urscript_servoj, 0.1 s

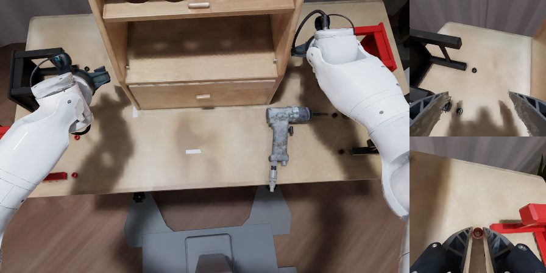R joints -31 -54 22 -53 77 39 -27, 658 -359 52, 60 -22 -77, -7 -97 23, 13. L joints 47 -41 -37 -90 -100 28 57, 576 300 107, 64 19 -75, 28 -96 0, 87. Camera 191 2 771, 29 -1 -96, -8 -100 -1
servoj([-0.5465, -0.9400, 0.3793, -0.9175, 1.3489, 0.6875, -0.4723]) # right
rq_move(216) # right
servoj([0.8143, -0.7191, -0.6375, -1.5681, -1.7403, 0.4924, 1.0005]) # left
rq_move(4) # left

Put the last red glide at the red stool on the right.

servoj([-0.5373, -0.9668, 0.3670, -0.8600, 1.3315, 0.6739, -0.4494]) # right
rq_move(237) # right
rq_move(1) # left
